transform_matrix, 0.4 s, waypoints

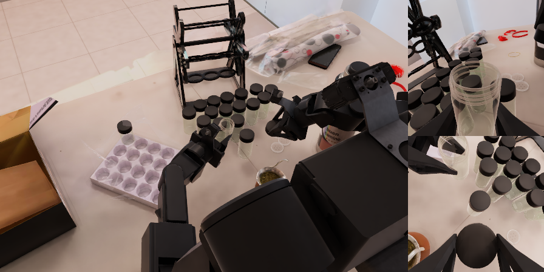R 363 -128 182, 55 35 -76, 67 -73 15, 44. L 441 -13 140, 42 -90 -11, -90 -39 -21, 37. Camera -118 344 897, 58 -30 -76, -47 -88 0
right matrix: 0.501 0.669 0.550 0.363 0.587 -0.729 0.352 -0.128 0.636 0.146 -0.758 0.182; gripper: 0.044
left matrix: -0.152 -0.897 0.415 0.441 -0.184 -0.387 -0.903 -0.013 0.971 -0.214 -0.106 0.140; gripper: 0.037

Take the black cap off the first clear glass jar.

right matrix: 0.708 0.498 0.501 0.368 0.410 -0.867 0.284 -0.146 0.575 0.004 -0.818 0.087; gripper: 0.000
left matrix: 0.051 -0.773 0.633 0.442 -0.070 -0.635 -0.769 -0.006 0.996 -0.006 -0.087 0.098; gripper: 0.000
